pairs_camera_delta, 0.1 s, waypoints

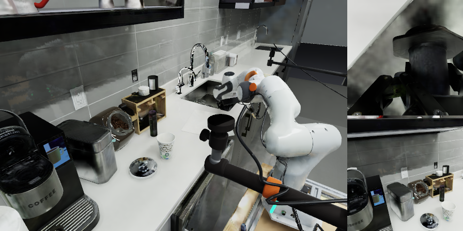R 403 -49 1609, 9 68 73, -98 20 -6, 52. Camera 851, 0 -87 -50

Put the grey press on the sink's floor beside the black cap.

position x=+1 y=+3 z=+9 rotation rx=+1.4 ry=+0.2 rz=+0.0 grip=+28
